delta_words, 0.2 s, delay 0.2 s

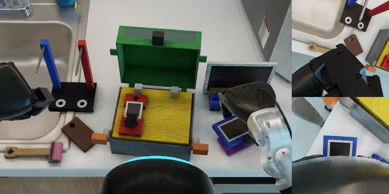R 169 702 438, -19 98 -6, -51 -5 86, 55, tips -43 50 122, -43 113 117, -61 44 48. L -219 608 417, 13 98 16, 94 -17 30, 0, tips 35 86 117, 35 91 113, 60 45 48. Camera 757, -1 81 59, 100 2 0

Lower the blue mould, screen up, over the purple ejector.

R right 4 down 1 tipright 1 close 13t500500500i500500500 L right 0 tipaway 0t500500500i500500500
